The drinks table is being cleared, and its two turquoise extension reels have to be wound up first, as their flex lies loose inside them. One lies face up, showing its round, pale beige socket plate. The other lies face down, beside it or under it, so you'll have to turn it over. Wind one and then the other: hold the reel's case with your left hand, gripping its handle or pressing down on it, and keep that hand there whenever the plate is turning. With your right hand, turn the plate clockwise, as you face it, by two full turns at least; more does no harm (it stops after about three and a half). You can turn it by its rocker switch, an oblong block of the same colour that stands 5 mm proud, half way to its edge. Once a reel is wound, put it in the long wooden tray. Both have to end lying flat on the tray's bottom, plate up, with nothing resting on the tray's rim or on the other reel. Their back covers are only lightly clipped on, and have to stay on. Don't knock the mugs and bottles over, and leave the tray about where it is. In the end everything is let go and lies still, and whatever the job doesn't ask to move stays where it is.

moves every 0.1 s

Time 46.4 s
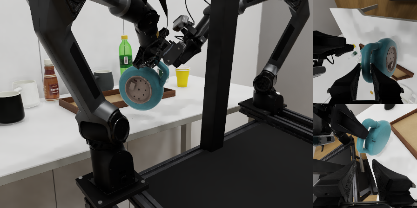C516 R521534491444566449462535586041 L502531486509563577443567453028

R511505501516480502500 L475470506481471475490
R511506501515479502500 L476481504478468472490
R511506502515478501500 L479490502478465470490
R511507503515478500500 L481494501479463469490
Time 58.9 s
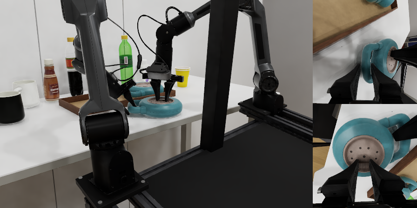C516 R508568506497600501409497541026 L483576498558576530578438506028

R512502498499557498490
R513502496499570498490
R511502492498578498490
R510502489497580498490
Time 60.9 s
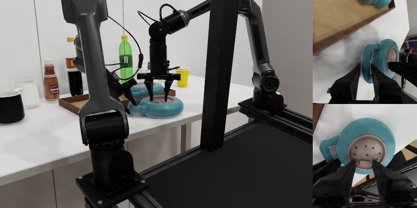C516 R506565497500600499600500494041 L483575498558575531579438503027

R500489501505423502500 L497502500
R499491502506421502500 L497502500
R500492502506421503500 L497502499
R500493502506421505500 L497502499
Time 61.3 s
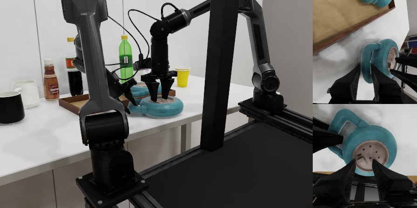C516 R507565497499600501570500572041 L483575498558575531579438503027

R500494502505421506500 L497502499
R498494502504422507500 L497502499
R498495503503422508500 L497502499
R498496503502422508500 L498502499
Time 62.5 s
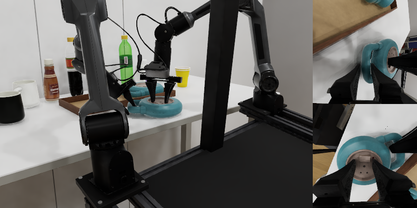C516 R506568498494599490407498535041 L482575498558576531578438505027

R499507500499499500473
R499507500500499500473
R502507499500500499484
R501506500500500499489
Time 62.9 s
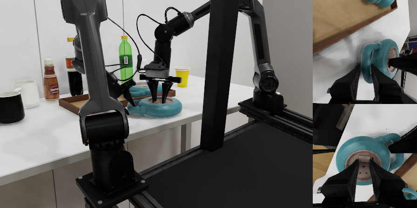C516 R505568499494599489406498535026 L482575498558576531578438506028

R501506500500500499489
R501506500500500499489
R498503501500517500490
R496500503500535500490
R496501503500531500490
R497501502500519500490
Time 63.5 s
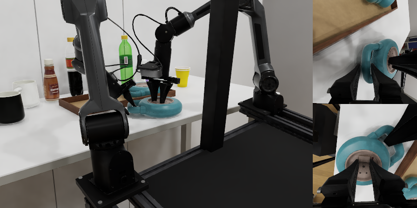C516 R505568499491599491419498559026 L482576498558576531578438506027

R499501501500506500490
hold
hold
R497501503500526501490
R494501506499551501490
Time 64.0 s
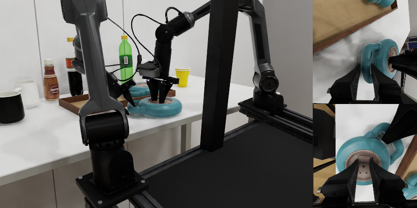C516 R504568499490599492430499571026 L482576498558576531578438506027

R494501509498570501490
R494501511498576501490
R497501512498578500490
R500502513499578499490
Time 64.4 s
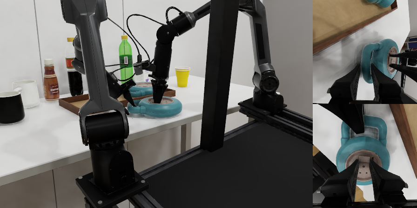C516 R504568502488599501505500600026 L482576498558576531578438506027

R502502513499579500490
R504502513499579500490
R507502512499579500490
R508502510499579499490
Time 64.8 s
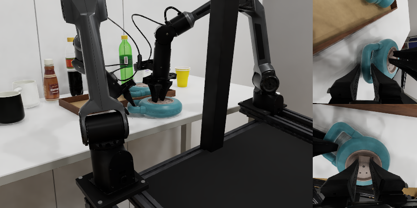C516 R506568504492599509579501561026 L482575498558576531578438505027

R508502508499567499490
R507502506499554499490
R507502504500545499490
R507502504500542498490
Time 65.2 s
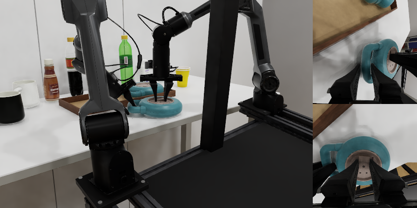C516 R507568504498599510600501504026 L483575498557576531579438505027

R507502503499547498490
R508502503499551498490
R505493503500536499517
R502483504500520500517
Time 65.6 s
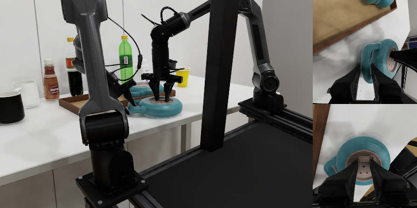C516 R509567504504599509591501459035 L483575498558576531578438505027

R499482504501488500512
R499483504502465500500 L496501500
R499486503501443501500 L493502501
R499487504501431501500 L494503500
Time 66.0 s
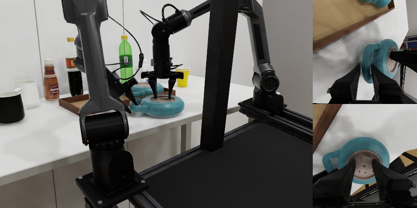C516 R509565504502600509600499495042 L484574499559575531578437504027

R499490504501424502500 L494503499
R498492503500422501500 L494503499
R499493503500422500500 L494503500
R499494503499422499500 L494503500
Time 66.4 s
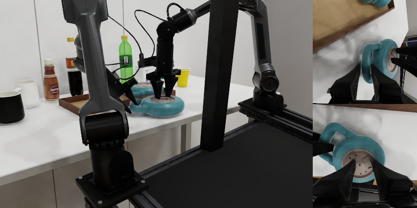C516 R509565506496600506569499573042 L484574498559575531578437504027

R500495502499422497500 L494503500
R500496502499422496500 L494503500
R500497502501422496500 L494503500
R499498502502422497500 L494503500
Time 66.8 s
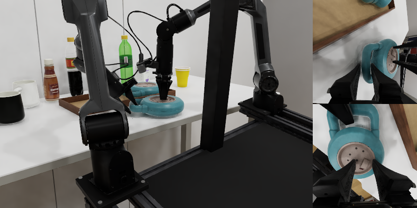C516 R509566506497600501488499599042 L484575498558575531578438505028

R498499503503422498500 L495503500
R497499504504422499500 L497502500
R498500504503429500500
R499501503502436500500
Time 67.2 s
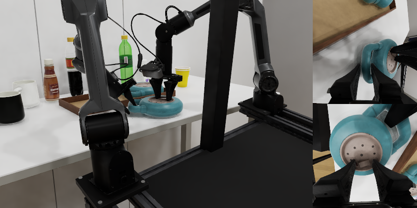C516 R509567507500600501419499558042 L483575498558575531578438505028

R498505503502459500500
R499509503501479500500
R500509503501494500500
R501508502
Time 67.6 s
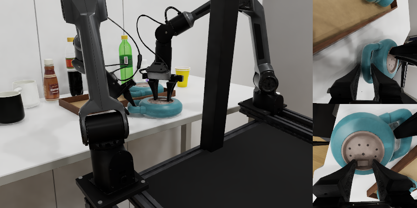C516 R508568507499600501407498536042 L483575498558576530578438505028

R501507502500499500472
R501507502500499500472
R502507502500499499484
R501507502500499499489 L502499501
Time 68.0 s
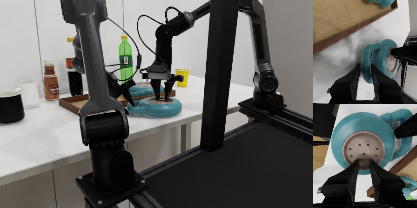C516 R508568507498600501406498535026 L482575498558576530578438506027

R501507502500499500489 L502499501
R501507502500499500489 L502499501
R501507502 L502499501
R501507502 L502499501
R501507502
R501507502
R501507502
R501507502
R501507502
R501507502
R501507502
R501507502
R501507502
R501507502
R501507502
R504504499500517499490
R506501495499535499490
R509501492499557499490
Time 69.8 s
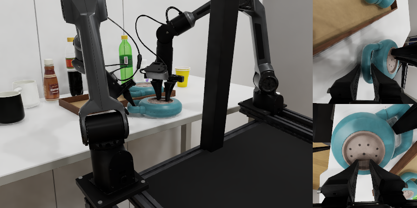C516 R510568506499600501416498554026 L482575498557576531579438505027

R510502491499570499490
R508502488498576500490
R506502486497579500490 L501500498
R501502486498579500490 L501500498
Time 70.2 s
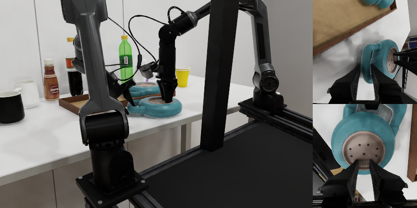C516 R513568503500600501482499598026 L482575499557576531579439504027

R497503486498580500490 L501500498
R494502487498580500490 L501500498
R492502488498579500490 L501500498
R490502490498579499490 L501501498
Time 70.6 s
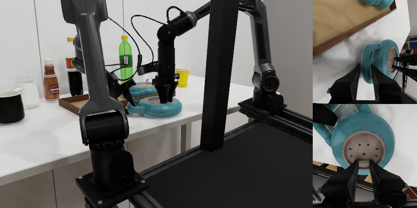C516 R512568498500600499565501576026 L482575499557576532579439504027

R488502493499579499490 L501500498
R487502496499579499490 L501500498
R487502499499578498490 L501500498
R488502502499571498490 L501500498
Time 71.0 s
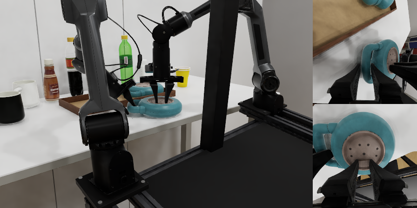C516 R507568495499600498600501499026 L482575499557576532579439504027

R490503504499563498490 L501500497
R495495503499540499517 L501500498
R499488501500521500517 L501500498
R502486502500506500512 L500500498
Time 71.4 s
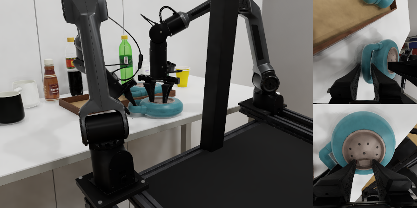C516 R505567495499600498590500457041 L483575499558576531578438505027

R502485503 L498500498
R508476506 L495501499
R513466508 L494501499
R524457512501499502518 L493496501
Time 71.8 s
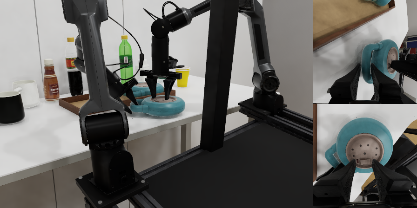C516 R508562496499600498590500456046 L485574498559575530577437505027

R533454514501499502518 L493491502
R540458517501499505510 L493478503502500501490
R544464519502500507500 L492469502503500502490
R544472517502500508500 L485463503502497503490
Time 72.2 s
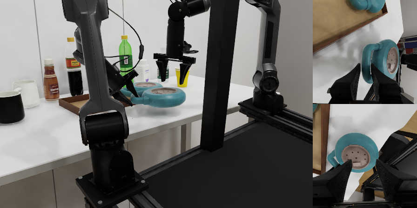C516 R519550501492600499589506455059 L485566499560573531576435504027

R541478515502499507500 L478462505502494503490
R529485511502499506500 L461471511501488504490
R518490508502499504500 L445479516501482505490
R509493505 L429489521500476506490
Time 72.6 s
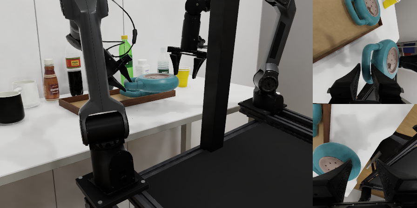C516 R528546503488599499589511455059 L477555502556574538576436512027

R504495504 L420495524500473507490
R503495503 L418498525501472508490
R502495503 L419501526501471508490
R502494503 L421503527501472508490
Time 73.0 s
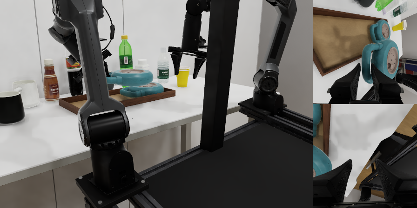C516 R529546503488599500589511455059 L457553509542576549572439534027

R502495503 L421503527502472508490
R502495503 L430508523502476507490
R502495503 L439513519503480507490
R501494503 L456522512503487506490
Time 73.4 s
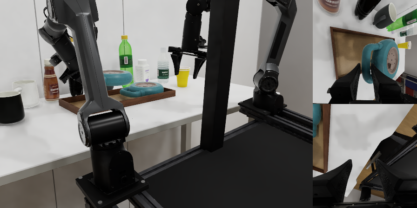C516 R529546503488599500589511455059 L441555515529578556564441549027

R501494503 L469528507503492506490
R501495503 L476529505502494506490
R501496503 L479529504502496506490
R501496503 L479527502502496506490
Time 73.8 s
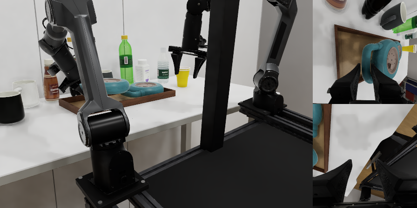C516 R529546503487599500589511456059 L440564516528578556562441551027

R501496503 L480526501502497506490
R501496503 L480524499500497506490
R501496503 L480522498499497506490
R501497502 L480517498499497506490
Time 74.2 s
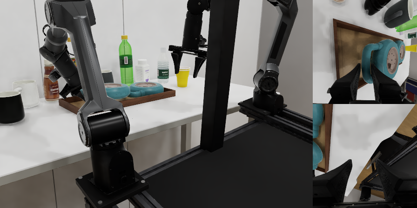C516 R529545504486599500589512456059 L440568515529578556562440551027

R501498501 L480518497499497506490
L480517497499497506490
L480517497499497506490
L480517497499497507490
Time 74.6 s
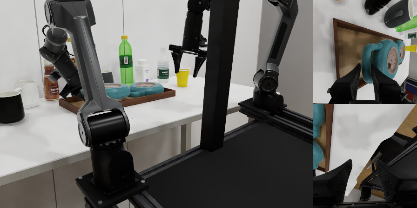C516 R529545504486599501589513456059 L440568515529578556561440551027

L480517497499498507490
L480517497499498507490
L479516497499498507490
L480516497499498507490
L480517497499498507490
L479516497499498507490
L480516497499498507490
L480516497499498507490
L480516497499498507490
L480516497499498507490
L500500500500500500490
L500500500
hold
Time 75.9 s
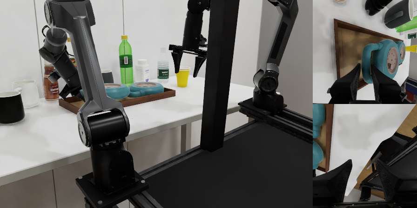C516 R529545504486599501589513456059 L440568516529577556561440551027

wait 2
L497500500500499502490
L496500499500499503490
L494500499500498505490
L491500498500497507490
L489503498500497508490
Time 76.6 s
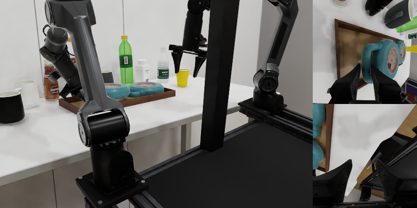C516 R529545504486599501589513456059 L440568515527578557562441552027

L488506499500497508490
L490511499500497506490
L492514499499498504490
L493513499499499503490
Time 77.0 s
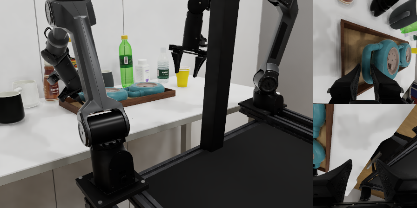C516 R529545504486599501589513456059 L438572514523580556563444554027

L495505501
L496499502501499502490
L496499502
L496499502
L496499502
L496499502
L496499502
L496499502
L496499502
L496499502
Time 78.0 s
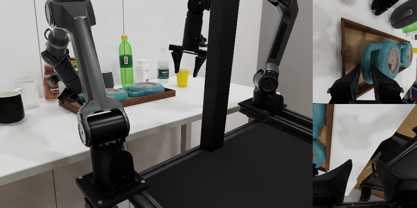C516 R529545504486599501589513456059 L438572514522580556563445554027

L497500501
L497500501
L497500500
hold
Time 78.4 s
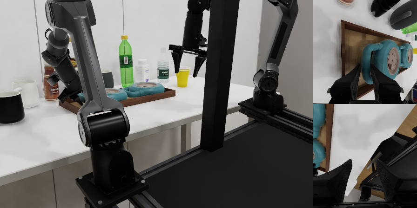C516 R529545504486599501589513456059 L437572515521580556564445554027

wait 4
L499500499500500500514
L499500499500500500507
L499500499500500500505
L502500498
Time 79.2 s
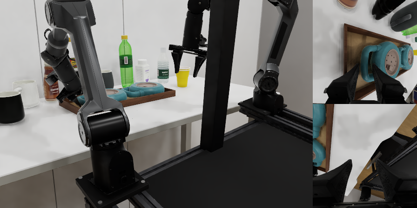C516 R529545504486599501589513456059 L436572515519580557563445555034

L505500498
L505501498
L505500498
L504497496
L505495494
L503491490
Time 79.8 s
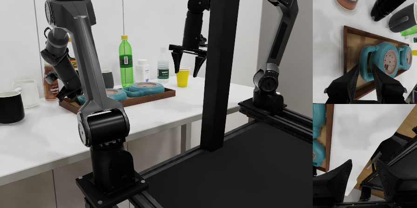C516 R529545504486599501589513456059 L435570516519579559564445554034

L502489486498502498500
L501485481497502498500
L502482477497502498500
L504475471497503498525
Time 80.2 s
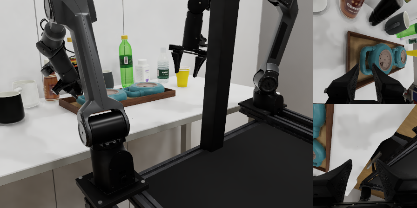C516 R529545504486599501589513456059 L434563512518578560563444554039

L507470468496503498525
L512470467496503498515
L515473467496502498500
L513485473496502498500
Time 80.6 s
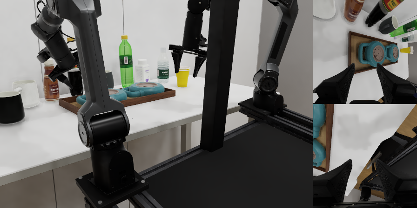C516 R529545504486599501589513456059 L435550504518578560563444553059

L511495480495502498500
L508503486495502498500
L507507490495502498500
L506508491496502498500
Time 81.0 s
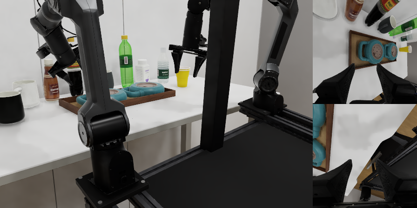C516 R529545504486599501589513456059 L436548502518578560563444554059

L506508492496502498500
L506508492496503498500
L506508493496502498500
L506508493496502498500
L505508493496502498500
L505508493496502498500
L505508493496502498500
L505508493496502498500
L505508493496503498500
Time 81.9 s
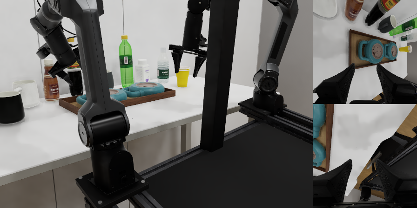C516 R529545504486599501589513456059 L436548502519578559563444554059

L505508493496503498500
L504507495497502499500
L503506496
L503506496
L502506496
L502506496
L502506496
L502506496
L502506496
L502506496
L502506496
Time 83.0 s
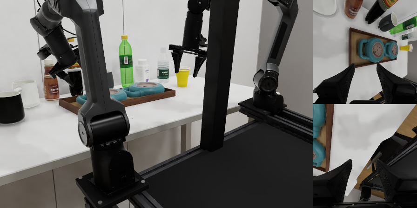C516 R529545504486599501589513456059 L437548501520579558563444554059

L502505497
L502504497
L502503498
L502503499
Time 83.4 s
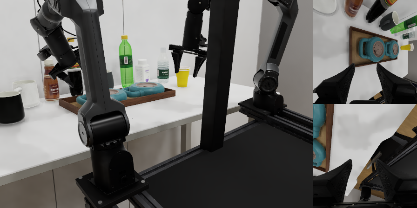C516 R529545504486599501589513456059 L437549500520580557563445554059

L501502499
hold
hold
L501502499
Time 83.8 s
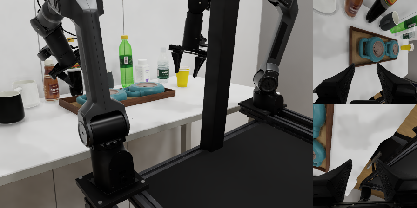C516 R529545504486599501589513456059 L437549500520580557563445554059

L501502499
hold
hold
hold
